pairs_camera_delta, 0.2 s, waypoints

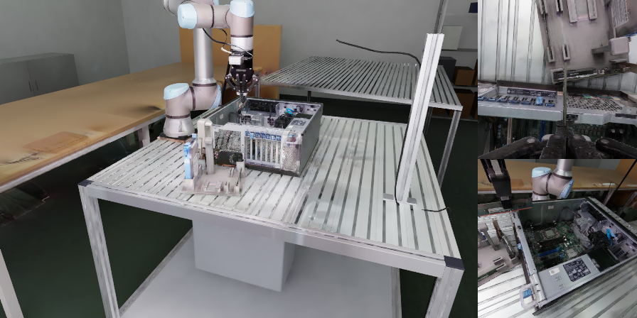R 12 -216 1232, 1 90 44, -96 -12 25, 2. Camera 570, 0 -92 -40

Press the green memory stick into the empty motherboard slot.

position x=+25 y=-75 z=+45 rotation rx=+0.6 ry=+4.3 rz=+1.3 grip=-2
